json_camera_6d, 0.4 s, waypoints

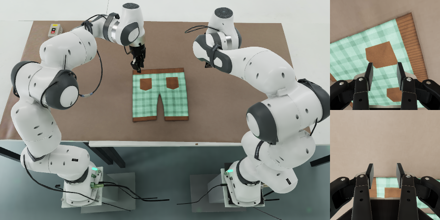R 213 -242 1189, -2 36 93, 6 93 -36, 39. L -129 -220 1222, 3 60 80, 32 -76 56, 40. Camera 1123, 0 -41 -91
{"right": {"position": [0.213, -0.242, 1.189], "rotation": [0.998, -0.052, 0.041, 0.063, 0.932, -0.357], "gripper": 0.039}, "left": {"position": [-0.129, -0.220, 1.222], "rotation": [-0.947, -0.237, 0.218, 0.321, -0.763, 0.562], "gripper": 0.040}}

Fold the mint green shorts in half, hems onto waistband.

{"right": {"position": [0.295, -0.215, 1.152], "rotation": [0.997, -0.069, 0.030, 0.075, 0.919, -0.387], "gripper": 0.039}, "left": {"position": [-0.095, -0.195, 1.210], "rotation": [-0.796, -0.505, 0.334, 0.605, -0.662, 0.441], "gripper": 0.039}}
